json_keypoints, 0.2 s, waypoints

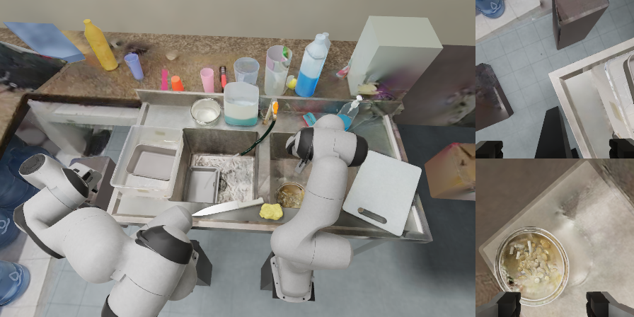R 509 -348 -52, -20 10 -98, 78 -58 -22, 49. L 118 546 313, 0 0 -100, 93 -37 0, 78. Camera -178 -27 1195, 50 3 -87, 6 -100 0
{"right": {"points": [532.9, -360.1, 65.0, 482.4, -328.2, -44.7, 536.5, -368.4, -59.5]}, "left": {"points": [117.1, 545.7, 432.7, 163.0, 527.9, 312.8, 72.2, 564.6, 312.6]}}

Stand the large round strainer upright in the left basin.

{"right": {"points": [536.7, -361.4, 20.3, 483.6, -332.4, -88.9, 541.7, -367.1, -104.3]}, "left": {"points": [118.3, 547.0, 433.0, 163.7, 528.4, 313.0, 72.8, 565.0, 313.0]}}
